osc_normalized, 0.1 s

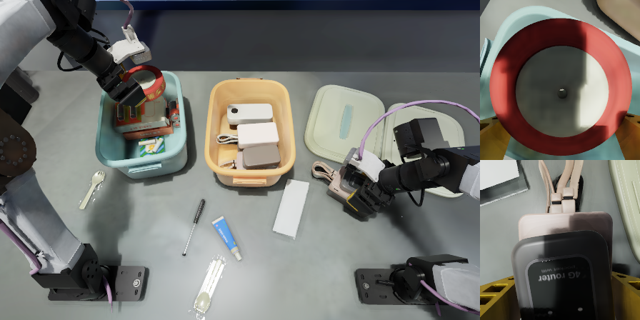R 220 -277 57, 21 27 -94, 80 -60 1, 72. L 435 302 185, 22 -27 -94, -79 -61 -1, 94. Camera -8 23 608, 49 1 -87, 1 -100 0

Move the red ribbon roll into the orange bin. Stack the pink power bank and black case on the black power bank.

[0.002, 0.001, 0.017, -0.004, -0.014, 0.000, -0.81, -0.015, -0.098, 0.016, -0.001, -0.001, 0.004, -0.65]
